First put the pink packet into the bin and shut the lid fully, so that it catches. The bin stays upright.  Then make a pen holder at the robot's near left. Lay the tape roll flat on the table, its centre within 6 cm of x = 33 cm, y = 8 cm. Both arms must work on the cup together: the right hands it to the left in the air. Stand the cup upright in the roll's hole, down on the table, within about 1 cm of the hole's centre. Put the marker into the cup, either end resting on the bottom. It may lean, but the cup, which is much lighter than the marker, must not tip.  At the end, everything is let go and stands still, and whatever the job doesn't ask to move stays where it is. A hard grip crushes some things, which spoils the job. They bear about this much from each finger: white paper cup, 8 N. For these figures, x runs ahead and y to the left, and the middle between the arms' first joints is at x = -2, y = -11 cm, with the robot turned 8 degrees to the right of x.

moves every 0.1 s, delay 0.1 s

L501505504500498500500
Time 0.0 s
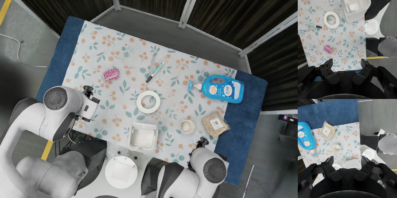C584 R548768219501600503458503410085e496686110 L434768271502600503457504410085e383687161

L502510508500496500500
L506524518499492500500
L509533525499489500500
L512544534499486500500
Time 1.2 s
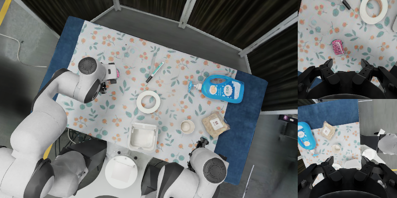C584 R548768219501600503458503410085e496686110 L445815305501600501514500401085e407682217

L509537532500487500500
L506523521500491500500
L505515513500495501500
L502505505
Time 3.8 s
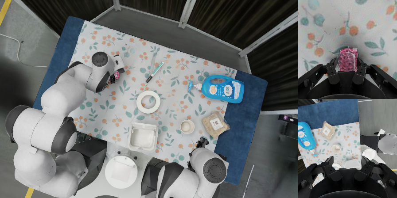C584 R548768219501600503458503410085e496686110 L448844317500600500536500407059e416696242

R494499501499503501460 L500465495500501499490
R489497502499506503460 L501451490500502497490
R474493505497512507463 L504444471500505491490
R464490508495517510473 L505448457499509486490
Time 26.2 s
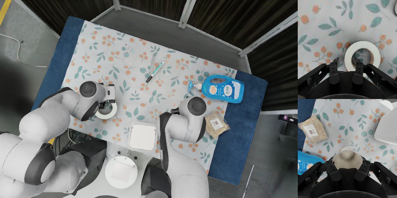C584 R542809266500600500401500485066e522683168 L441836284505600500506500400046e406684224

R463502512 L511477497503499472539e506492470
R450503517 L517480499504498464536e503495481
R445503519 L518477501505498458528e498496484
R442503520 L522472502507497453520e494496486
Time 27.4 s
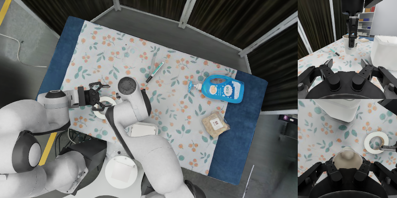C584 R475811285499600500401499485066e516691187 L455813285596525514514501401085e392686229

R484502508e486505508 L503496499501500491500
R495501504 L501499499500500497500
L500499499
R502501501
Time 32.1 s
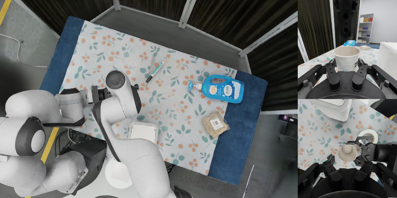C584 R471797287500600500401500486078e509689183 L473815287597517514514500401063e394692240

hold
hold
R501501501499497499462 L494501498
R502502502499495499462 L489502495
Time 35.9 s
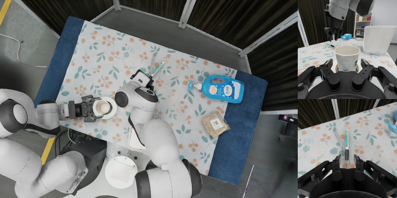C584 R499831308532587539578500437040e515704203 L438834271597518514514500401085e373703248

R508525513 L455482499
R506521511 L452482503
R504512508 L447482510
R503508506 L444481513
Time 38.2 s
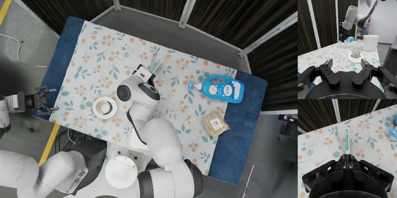C584 R497824310527590534578500437015e517703201 L386816280597517514514500401085e361698234

R453474461484500512490
R451479460484499513490
R451478460484500513490
R451475461484500513490
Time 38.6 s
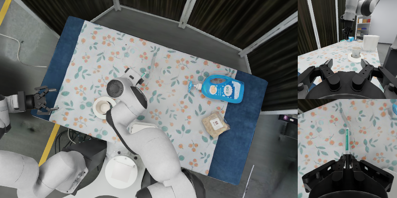C584 R477814294511599513578500437015e516695193 L386816280597517514514500401085e361698234

R451475461484499513490
R451476462484499513490
R452477461484500513490
R451476462484500513490
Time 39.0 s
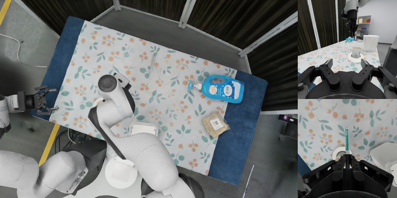C584 R456804277492599490578500437015e516693190 L386816280597517514514500401085e361698234

R451476462484499513490
R456478467486499511490e495500501
R462481471488500510490e495501501
R475487481492500507490
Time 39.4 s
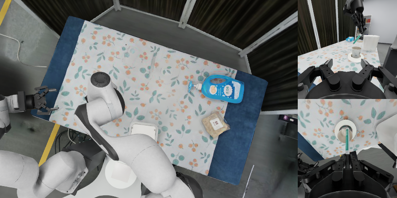C584 R434794261474591468578499437015e515693190 L386816280597517514514500401085e361698234

R486492488495499504490
R496497497
R497499499
hold
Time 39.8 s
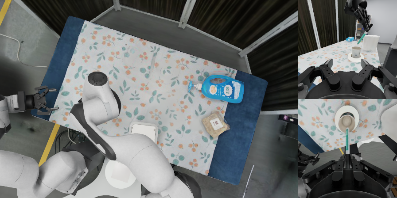C584 R431793258472589463578499438015e515693191 L386816280597517514514500401085e361698234

hold
R501506501
R502513502
R504527505
R505535507
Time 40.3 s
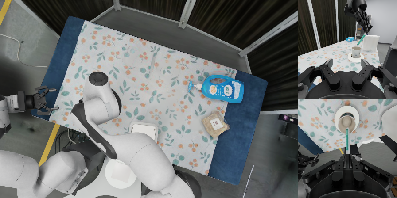C584 R432797259472589463578499438015e515695193 L386816280597517514514500401085e361698234

R505538508
R506536508
R504528506
R502522504
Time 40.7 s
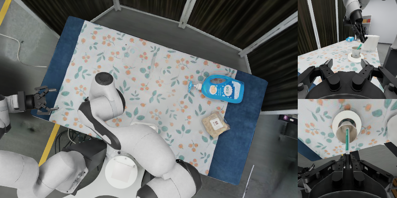C584 R434811261471588463578499438015e516701199 L386816280597517514514500401085e361698234

R501514502
R501511502
R501506502500500500520
R500503501500500500520
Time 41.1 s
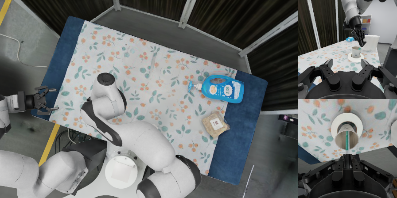C584 R434817262471588463578499437015e517703202 L386816280597517514514500401085e361698234

R500500501501500500520
R500500500501500500512
hold
hold
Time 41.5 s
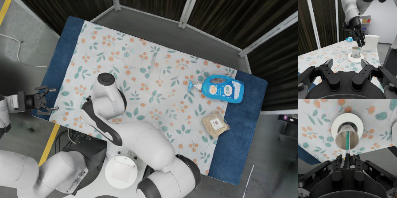C584 R434817262471589463578500437035e517704202 L386816280597517514514500401085e361698234

hold
hold
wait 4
R502494502
R504489505
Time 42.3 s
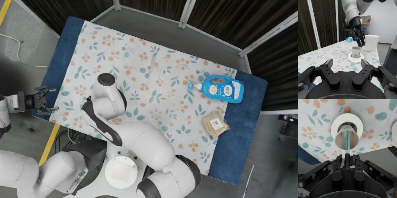C584 R434817262471589464578500437035e517703201 L386816280597517514514500401085e361698234

R507474509
R509464512
R509455511
R508455509
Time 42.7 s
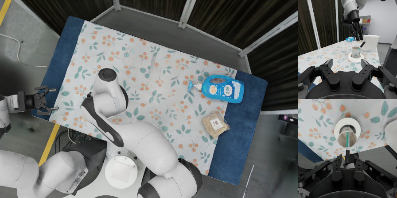C584 R437806266471589465578500437035e517700199 L386816280597517514514500401085e361698234

R504468505
R502480503
R500494500
R500499500
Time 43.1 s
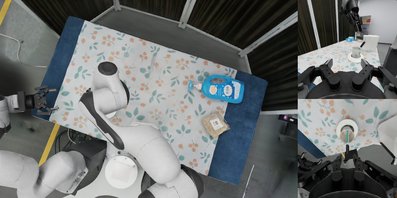C584 R439794269472589464578500437035e517697195 L386816280597517514514500401085e361698234

hold
hold
hold
hold
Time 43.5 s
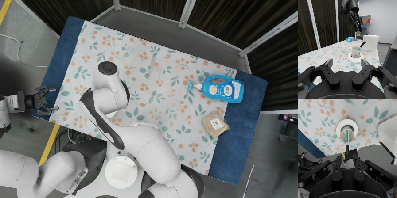C584 R439794269472589464578500437035e517697195 L386816280597517514514500401085e361698234

hold
hold
hold
hold
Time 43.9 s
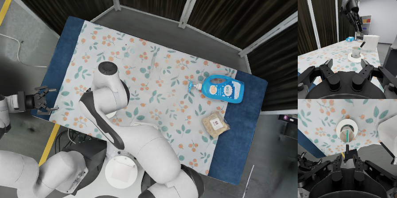C584 R439794268471589464578500437035e517697195 L386816280597517514514500401085e361698234

hold
hold
hold
hold
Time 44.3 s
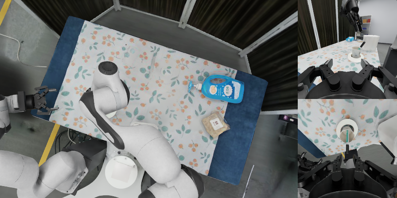C584 R439794268471589464578500437035e518697195 L386816280597517514514500401085e361698234

done
